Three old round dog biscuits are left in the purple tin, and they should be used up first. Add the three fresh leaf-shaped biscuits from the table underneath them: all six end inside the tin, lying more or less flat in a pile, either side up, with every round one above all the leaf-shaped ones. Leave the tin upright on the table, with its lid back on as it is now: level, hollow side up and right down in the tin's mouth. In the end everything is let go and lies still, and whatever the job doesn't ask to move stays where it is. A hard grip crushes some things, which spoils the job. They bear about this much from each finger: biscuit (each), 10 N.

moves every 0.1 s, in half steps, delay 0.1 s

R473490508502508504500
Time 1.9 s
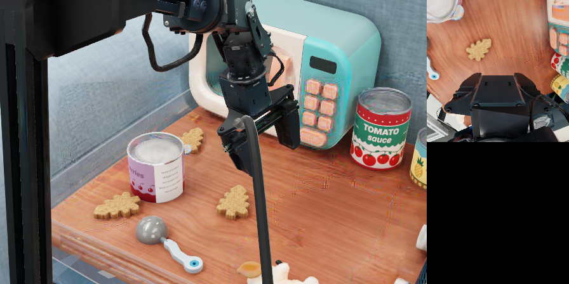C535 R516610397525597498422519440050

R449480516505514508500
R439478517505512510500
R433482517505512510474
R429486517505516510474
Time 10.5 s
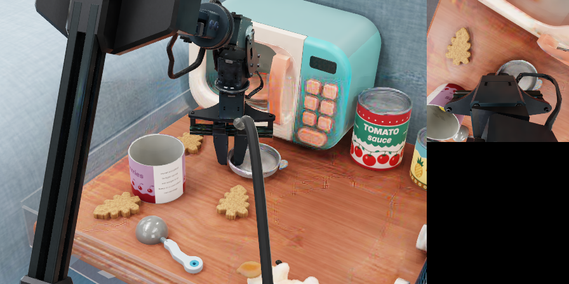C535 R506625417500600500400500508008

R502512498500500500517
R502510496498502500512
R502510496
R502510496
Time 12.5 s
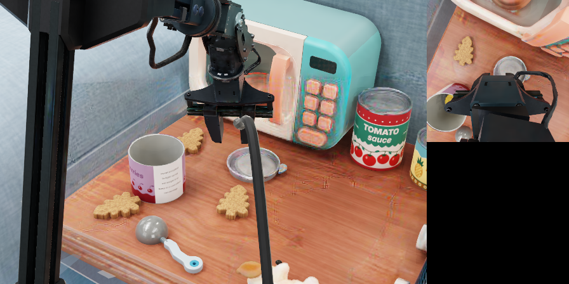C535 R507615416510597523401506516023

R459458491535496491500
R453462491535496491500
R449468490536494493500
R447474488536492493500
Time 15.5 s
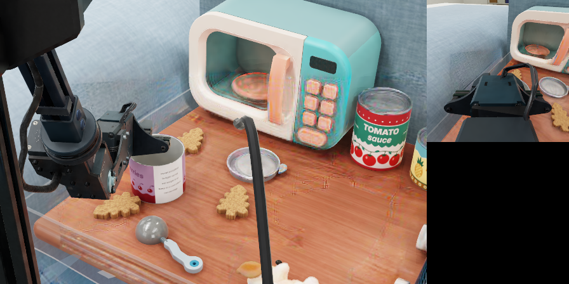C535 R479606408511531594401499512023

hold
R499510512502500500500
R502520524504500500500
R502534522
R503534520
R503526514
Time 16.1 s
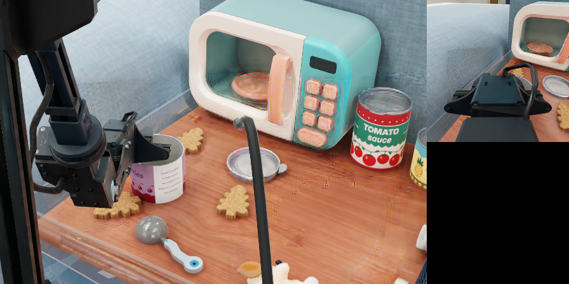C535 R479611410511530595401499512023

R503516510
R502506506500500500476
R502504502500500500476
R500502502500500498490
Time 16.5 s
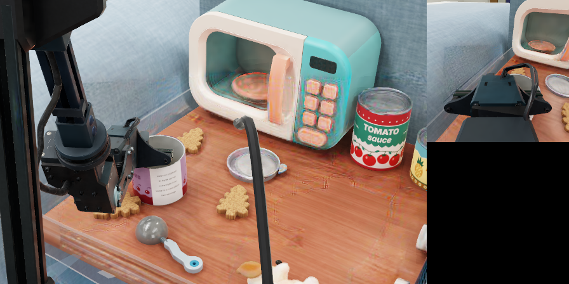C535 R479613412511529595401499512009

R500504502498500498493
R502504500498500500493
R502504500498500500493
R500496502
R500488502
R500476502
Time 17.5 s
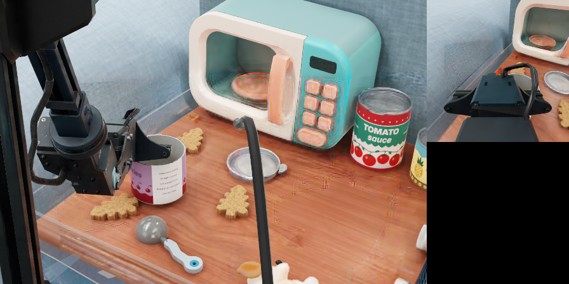C535 R479612411510542590401499512006

R537456489474512502495
R547468482472516504495
R552478478472520504495
R556484476472520504495
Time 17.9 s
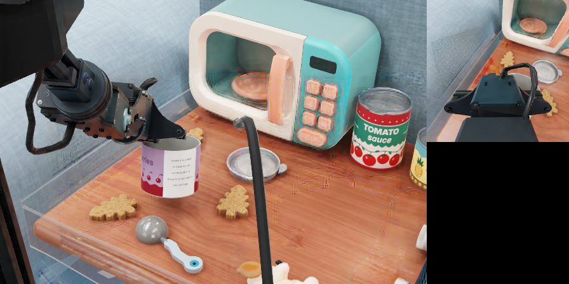C535 R484608407514564576402498519006

R556488476472520506495
R554494476471520508495
R550502474471522510495
R554502472471522510495
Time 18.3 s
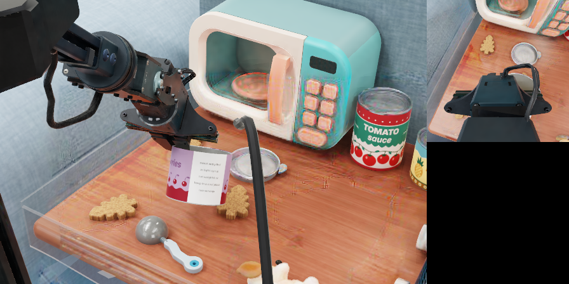C535 R493608402518580557405500530006

R556504470467522511495
R556504472469524512495
R554504472471524512495
R552508472473528512495
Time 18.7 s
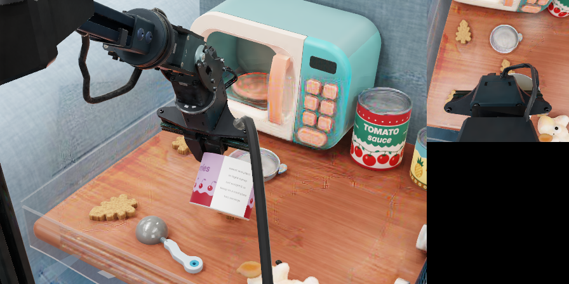C535 R502610397516593534410500543006

R548510474475530512495
R539514479475530514495
R531514486477530516495
R525514490479528518495
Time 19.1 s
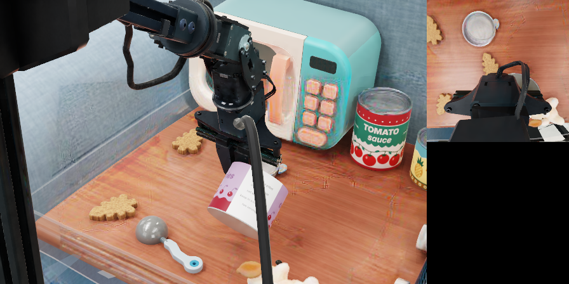C535 R509612393510599514420500560006

R523514490481532517495
R523514490481532517495
R519514491483532519495
R514516495484532523495
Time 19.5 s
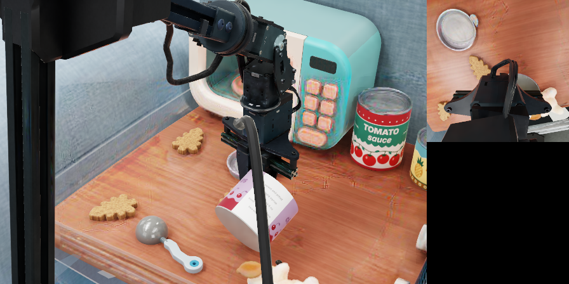C535 R513616392499600498433501574006

R510518497484532525495
R510518499486532525495
R508518497486530525495
R508514497488530527495
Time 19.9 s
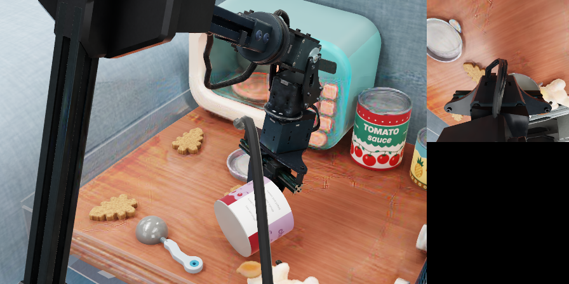C535 R514620392481597488449501586006

R508510495490532527495
R510504497490532527495
R510500497490530529495
R508498497492526531495
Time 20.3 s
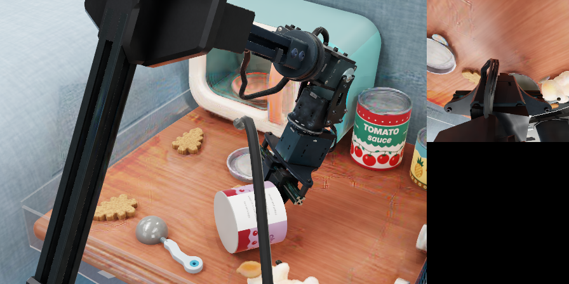C535 R514622392460590486468500595006

R506498496492522533495
R504500496493512535495
R502500496493504539495
R500500496493504539495
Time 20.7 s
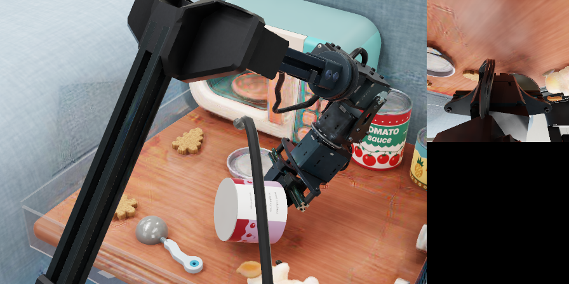C535 R514622392438577485478501598006

R500502496493504539495
R500500496493502541495
R500498496493504541495
R500494496493504539495
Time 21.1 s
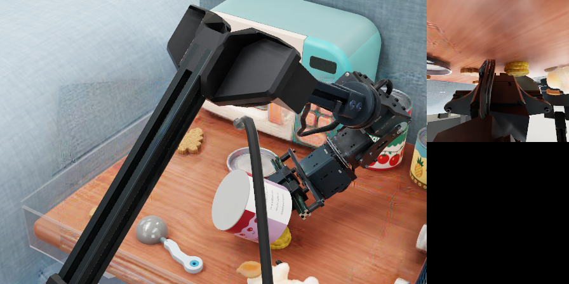C535 R513623391419555481478501598006

R500490496493502539495
R502492498496502524495
R504498500498504506495
R506494500
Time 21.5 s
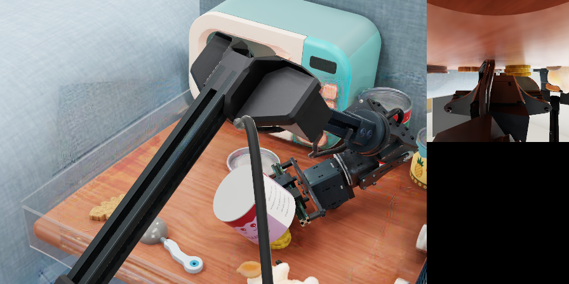C535 R512622391409537479478501597006

R506490500
R506490500
R506492500
R504492500
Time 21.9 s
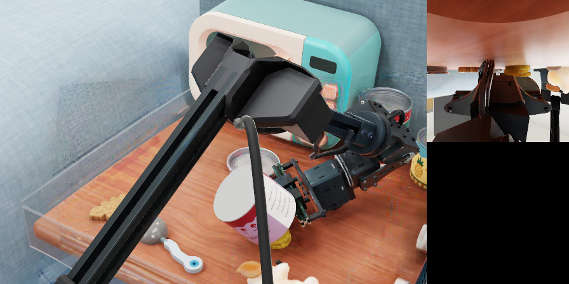C535 R512622391409537480479501598006

R502496500
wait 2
R486480499
R472462498502498498495
R482464499507496481495
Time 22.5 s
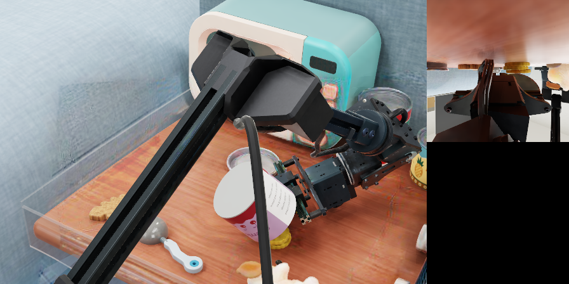C535 R511620390409536481480501598006

R496478502509496465495
R500486504509496457495
R500486502509496457495
R500490502509496457495
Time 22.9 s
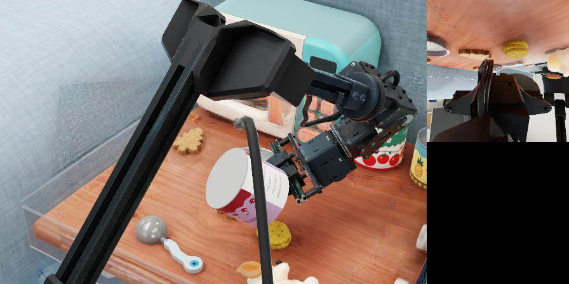C535 R511615390417554484481500598006

R500494502509496457495
R502498502507496459495
R504498504507496459495
R502498504509490461495
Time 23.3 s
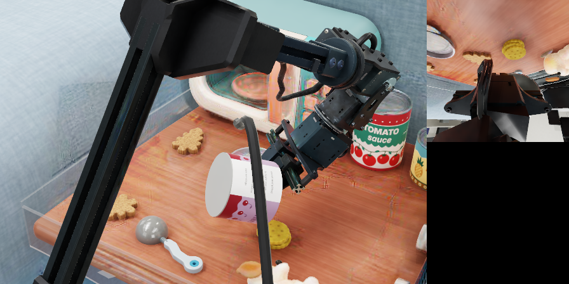C535 R512614390436576488481500598006

R500498502509482463495
R498500502509476465495
R496500502510470469495
R496500502510468469495
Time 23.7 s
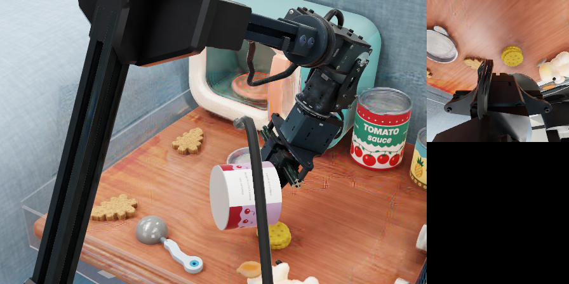C535 R513614390457589488472500596006

R498500502512468469495
R496494502512466471495
R496488502514466473495
R496486504516466473495
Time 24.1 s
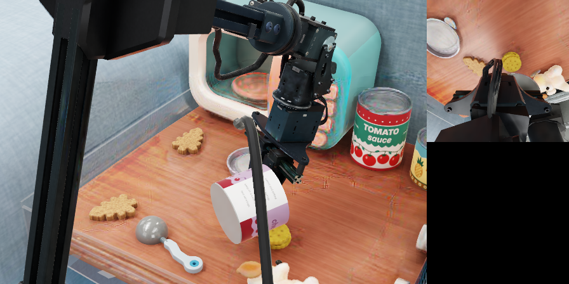C535 R513614390477597488454500589006

R498486502516468473495
R494486504516468475495
R491486509518466475495
R487486509518464477495
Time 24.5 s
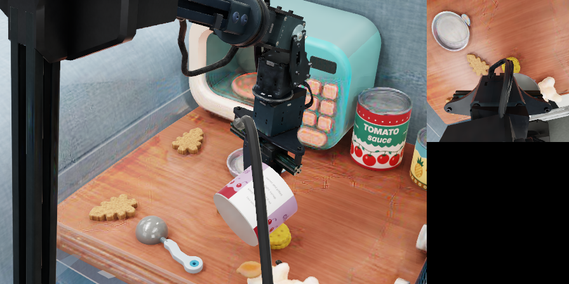C535 R513612390495600497437499578006

R485486509518464477495
R487488509522468476495
R485488511524468478495
R475488516525468480495
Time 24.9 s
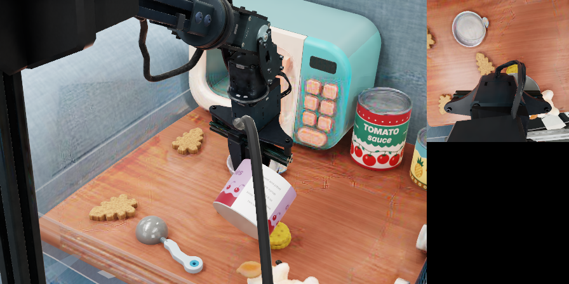C535 R511610392509599512423499563006

R465488521525468482495
R456490523525470482495
R454488528529472482495
R450490530531472484495
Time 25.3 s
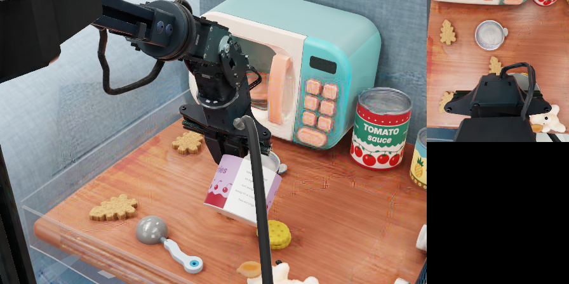C535 R505608395517593531413499549005

R450490530533474483495
R448492530533476485495
R446492530533476487495
R446500528531476488495
